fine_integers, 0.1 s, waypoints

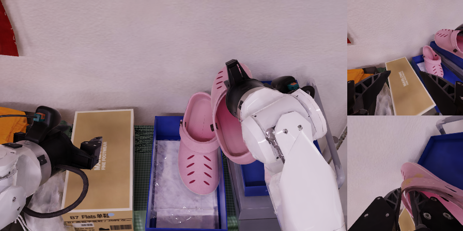R 720 -69 272, 82 15 -55, -44 -43 -79, 15. L 607 216 256, 76 -28 -59, -34 -94 1, 77. Camera 177 40 861, 62 0 -78, 1 -100 0
71956,-6927,27238,-20205,11553,-9682,1464,60686,21588,25574,26235,-4599,13326,7681

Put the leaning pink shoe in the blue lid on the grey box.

72293,-10155,27366,-19450,12237,-8774,0,61913,18082,24185,26280,-4684,13277,6742
